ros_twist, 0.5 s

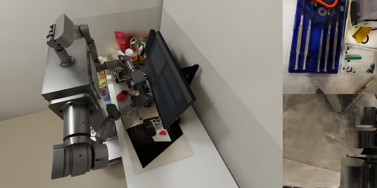R 377 -3 12, 25 -3 -97, -96 15 -25, 15, tips -60 -79 125, -62 -100 124, -37 -115 122, -6 -90 64. L 337 144 27, -26 1 -96, 60 -78 -17, 98, tips -60 61 142, -81 169 130, -61 198 127, -11 105 32. Camera 181 -537 973, 16 55 -82, 96 -28 0

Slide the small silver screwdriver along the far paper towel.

right_twist: {linear: {x: -0.002, y: 0.000, z: -0.013}, angular: {x: 0.00, y: 0.00, z: 0.00}}
right_gripper: {position: 0.007}
right_thumb: {thumb_x: -0.002, thumb_y: -0.008, thumb_z: -0.009}
right_index: {index_x: 0.006, index_y: 0.015, index_z: -0.015}
right_middle: {middle_x: 0.005, middle_y: 0.016, middle_z: -0.016}
right_ring: {ring_x: 0.000, ring_y: 0.000, ring_z: 0.000}
left_twist: {linear: {x: 0.000, y: 0.000, z: 0.000}, angular: {x: 0.00, y: 0.00, z: 0.00}}
left_gripper: {position: 0.099}
left_thumb: {thumb_x: 0.000, thumb_y: 0.000, thumb_z: 0.000}
left_index: {index_x: 0.000, index_y: 0.000, index_z: 0.000}
left_middle: {middle_x: 0.000, middle_y: 0.000, middle_z: 0.000}
left_ring: {ring_x: 0.000, ring_y: 0.000, ring_z: 0.000}
